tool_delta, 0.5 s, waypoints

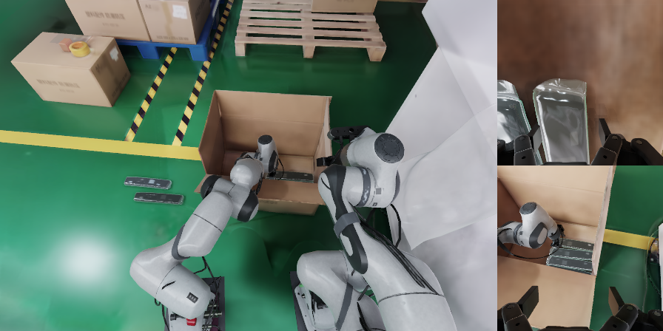R 286 771 535, -5 87 50, 100 1 8, 88. L 133 1317 838, 20 98 7, 15 -10 98, 70. Camera 1354, -1 83 56, 100 2 0

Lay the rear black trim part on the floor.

R500500500500500500501 L500500500500500500442
